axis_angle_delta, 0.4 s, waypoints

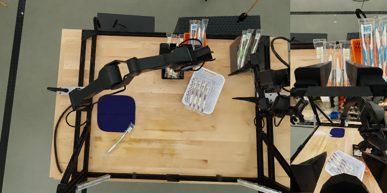R 57 -157 289, -14 84 -52, 99 15 -1, 79. L 278 4 108, 69 -2 -72, -2 -100 0, 26. Camera -48 154 873, 10 0 -100, 3 -100 0

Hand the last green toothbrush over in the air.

right position: 0.0 0.0 0.0; gripper: 8.0
left position: -8.6 4.3 1.0; rotation: -0.13 0.63 -0.76 11.1; gripper: 3.2
